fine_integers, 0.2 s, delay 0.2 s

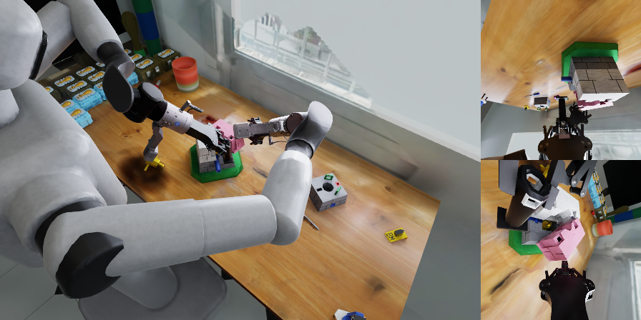R 516 -35 105, -6 77 -64, 45 59 67, 0. L 379 -69 183, 57 -39 -72, 55 84 -2, 20. Camera 49 -447 735, 45 43 -78, 69 -73 0
51624,-3477,10499,-5804,-25728,-11841,0,37925,-6876,18289,6732,22988,-2952,1983

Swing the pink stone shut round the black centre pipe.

51630,-3463,10522,-5786,-25735,-11836,0,38506,-5159,17155,6862,22892,-2966,0
